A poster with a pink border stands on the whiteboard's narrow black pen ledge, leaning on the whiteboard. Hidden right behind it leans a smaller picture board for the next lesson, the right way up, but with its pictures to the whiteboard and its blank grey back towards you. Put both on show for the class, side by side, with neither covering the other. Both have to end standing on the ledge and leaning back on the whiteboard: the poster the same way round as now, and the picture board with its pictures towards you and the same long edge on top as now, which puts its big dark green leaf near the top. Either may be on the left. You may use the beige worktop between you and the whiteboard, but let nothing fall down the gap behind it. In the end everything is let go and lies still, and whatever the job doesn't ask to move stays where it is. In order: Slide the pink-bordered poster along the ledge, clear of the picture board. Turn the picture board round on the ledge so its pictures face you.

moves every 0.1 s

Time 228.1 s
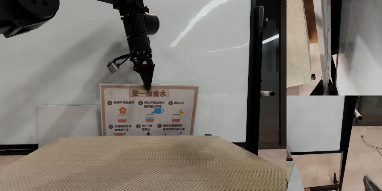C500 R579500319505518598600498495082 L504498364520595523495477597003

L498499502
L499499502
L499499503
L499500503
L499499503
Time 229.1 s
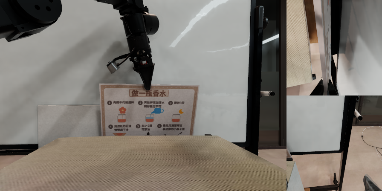C500 R579500319505518598600498495082 L504497364520595523495478597003

L499500503
L499499503
L499500503
L499500502
L499500501502500500497
L499500500
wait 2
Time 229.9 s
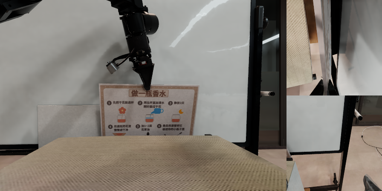C500 R579500319505518598600498495082 L504498363521595524496477597003

hold
hold
hold
hold
hold
L500496507506500501514
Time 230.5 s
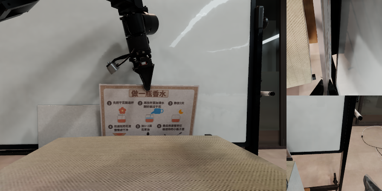C500 R579500319505518598600498495082 L504498364520595524496476597004

L500492513511499501514
L499487519520499501518
L500480523526500501508
L502479525528500500500
L503484523527501500500
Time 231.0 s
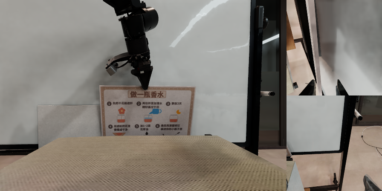C500 R579500319505518598600498495082 L502496370517585549496451587021

L502489515517501500500
L502488510510500500500
L502489505505500499500
L500492503503500500500
L500493503
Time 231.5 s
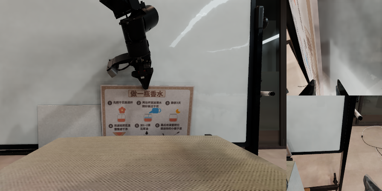C500 R579500319505518598600498495082 L503495373518580557496443582021

L501493502
L501493502
L501493502
L500493502
L500494502
L500495502
L500495502
L500495502
L500495502
L500495502
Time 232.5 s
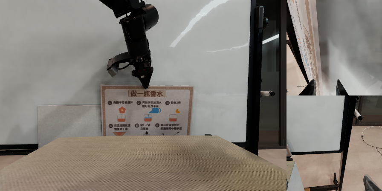C500 R579500319505518598600498495082 L503494373518580558496442581021

L500497501
L500498501
L500498501
L500498501
L500498501
L501498500
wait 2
L501499501
L501500501
L502501501501500500493
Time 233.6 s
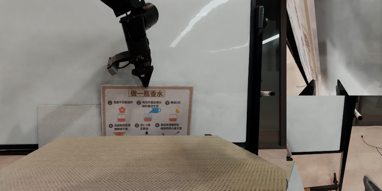C500 R579500319505518598600498495082 L503493374518579559496441581020

L502502501500500500493
L503503500500500500492
L503505499
L503506498499500500495
L502507498
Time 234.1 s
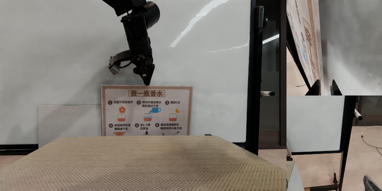C500 R579500319505518598600498495082 L504493374518578560497440580010

L500507499
L500506499
L500504500
L500504500
L501504500
L501504500
L500504500
L500504500
L501504500
L501504500
L500504500
L500504500
L501504500
L501506500
L501507500
L500508500
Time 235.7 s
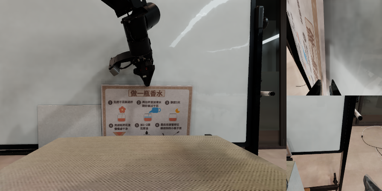C500 R579500319505518598600498495082 L504493374518578559497440580009

L500509500
L500507500
L501505500
L500505500
L500505500
L500505499
L501506499
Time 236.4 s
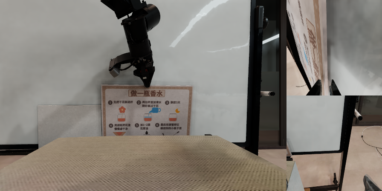C500 R579500319505518598600498495082 L504494374518578559497440580009

L500505499
L500505500
L500505500
L501504499
L501504499
L500505500
L500505500
L500505499
L500504499
L500504500
L501504500
L501504499
L500503499
L500502500
L500501499
L500501499
L500503499
L500503499
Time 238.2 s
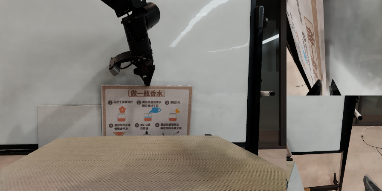C500 R579500319505518598600498495082 L504493374519578560496440580009

L500505499
L500506499
L500506499
L500505499
L500504499
L500504499
L500504499
L500504500
L499504500
L500504499
L500504499
L500504499
L500504499
L500504499
L500505500
L500506499
L500507499
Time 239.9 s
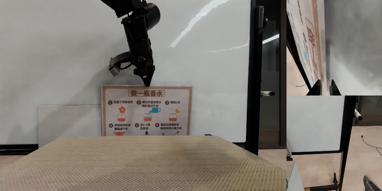C500 R579500319505518598600498495082 L504494374518579559496440580009

L500507499
L500504500
L500503500
L500502500
L501502500
L501502500
L500502500
L500502500
L501502500
L501502500
L500502500
L500502500
L501502500
L501502500
L500502500
L500502500
L501502500
L501502500
L500502500
L500502500
L501502500
L501502499
L501502500
L500502500
L500502500
L501502500
L501502500
L500502500
L500502500
L501502500
L501502500
L500502500
L500502500
L501502500
L501502500
L501502500
L501502500
L500501500
L500500500
hold
L501499499
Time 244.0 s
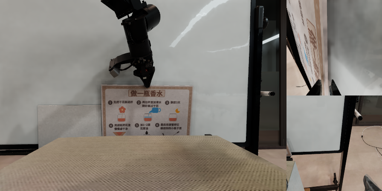C500 R579500319505518598600498495082 L504494374518579559496440580009

hold
hold
hold
hold
L500503500
L500504500
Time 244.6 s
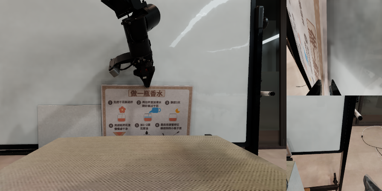C500 R579500319505518598600498495082 L504494373518579559496441580009

L500505500
L500505500
L501503501
hold
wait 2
L501502501
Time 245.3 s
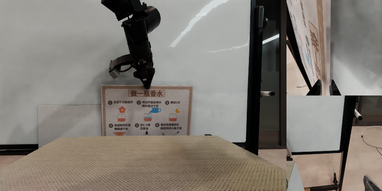C500 R579500319505518598600498495082 L504495373518579559496441581009

L501503501
L500504500
L500503499
L500502499
hold
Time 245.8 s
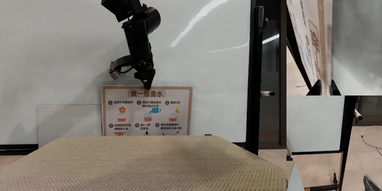C500 R579500319505518598600498495082 L505496374518579559496441580009

hold
hold
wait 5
L500498499
L500496498
L500494497
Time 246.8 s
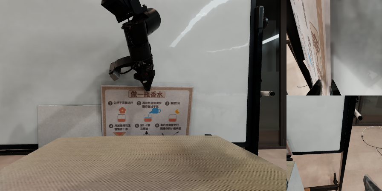C500 R579500319505518598600498495082 L504497373518579558497442581009

L500492497
L500492498
L500493500
L500494501
L500495501
L500495501
L500495501
L500495501
L500495501
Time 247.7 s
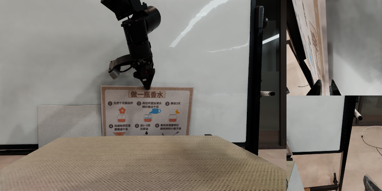C500 R579500319505518598600498495082 L504496372518580558497442581009

L500496501
L500497501
hold
hold
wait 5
L500500500500500500491
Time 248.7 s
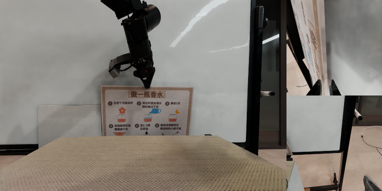C500 R579500319505518598600498495082 L504495372518579559496441581007

L500500500500500500491
hold
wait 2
L500498500
L500496500
L500495500
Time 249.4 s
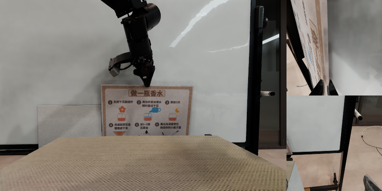C500 R579500319505518598600498495082 L504494372518579559496441581004

L500495501
L500497501
hold
L500502501
L501502501
L501502500
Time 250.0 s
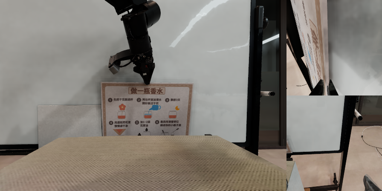C500 R579500319505518598600498495082 L504492372518579559496441581004

L501502500
L500502501
L500502501
L500502501
L501502500
L501502500
L500502500
L500502501
L500503499
L501503498499500500496
L501503497498500500496
L501502495
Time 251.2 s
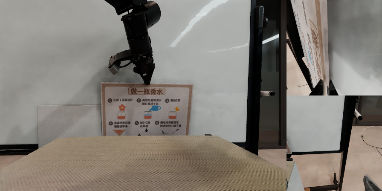C500 R579500319505518598600498495082 L504493372518579558496441581004

L501503495497500500496
L500504495497500500496
L500502497
L501502498
L501502498
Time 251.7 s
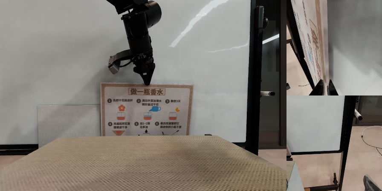C500 R579500319505518598600498495082 L504493371518580557496443582004

L501502498
L501502498
L501502498
L501502499
L501502499
L500502499
L500502499
L501502499
L501502499
L500502499
L500502499
L501502499497500500496
L501502499496500499496
L500503499495500499496
L500503498496500500496
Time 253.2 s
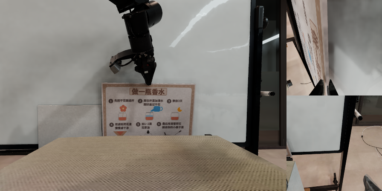C500 R579500319505518598600498495082 L505493370519582554496446584004

L500502499496500500496
L499502499497500500496
L499503499497500500496
L499503500
L500502500
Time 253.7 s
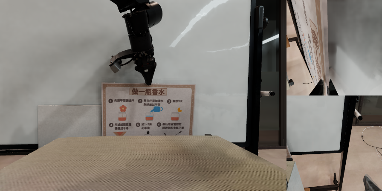C500 R579500319505518598600498495082 L505493370518584551497448586004

L499502499
L499502499
L500502499
L500502499
L499502499
L499502499
L499502499
L499502499
L499502499
L499502499
L500502499
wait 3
L500501499499500500514
L500501499499500500510
L500501500500500500507
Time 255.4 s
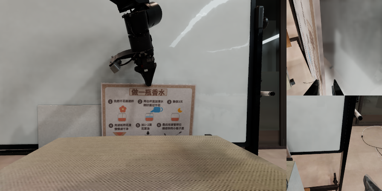C500 R579500319505518598600498495082 L505493370518584550496449586013

hold
hold
hold
L500500503
L500499504
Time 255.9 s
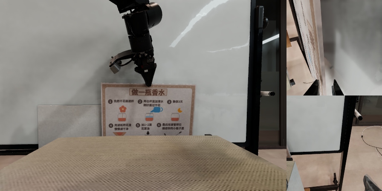C500 R579500319505518598600498495082 L505493370519584551496449586013

L499498506504500500507
L499498507506500500507
L499497508507500501507
L499493509509500500500
L499494506506500500500
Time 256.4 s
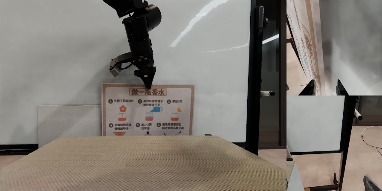C500 R579500319505518598600498495082 L505494373518581556496443582022

L500494504504500500500
L500495502
L499495501
L499496501
L499496501
L499496501
L499496501
L499496501
L499496501
L500496501
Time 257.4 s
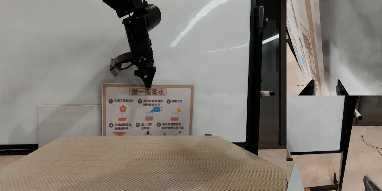C500 R579500319505518598600498495082 L505494373518580558496442581022

L500497500
L500498500
L500498500
L499498501
L499498501
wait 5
L500496502506500501510
L500495504511500501510
L500494506516500501510
